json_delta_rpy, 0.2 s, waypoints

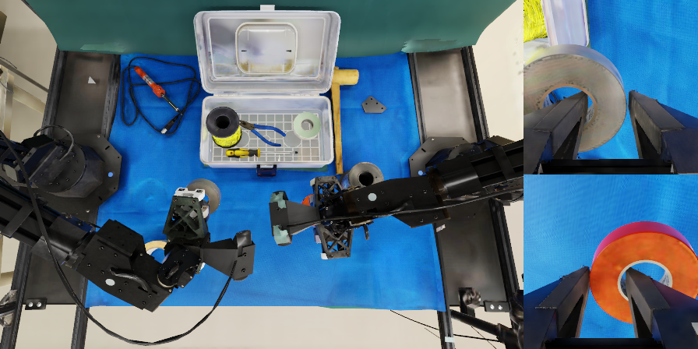R -117 -115 96, -6 6 -100, 99 10 -6, 23. L -100 130 144, 54 -7 -84, -84 6 -55, 24. Camera -139 10 680, 21 0 -98, 1 -100 0

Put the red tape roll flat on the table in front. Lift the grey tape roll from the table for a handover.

{"right": {"position": {"x": 5.0, "y": -5.0, "z": -50.0}, "rotation": {"roll": -1.7, "pitch": -0.4, "yaw": -0.8}, "grip": 0.00}, "left": {"position": {"x": -3.9, "y": -16.0, "z": 12.0}, "rotation": {"roll": -1.2, "pitch": -7.0, "yaw": 1.6}, "grip": 0.00}}
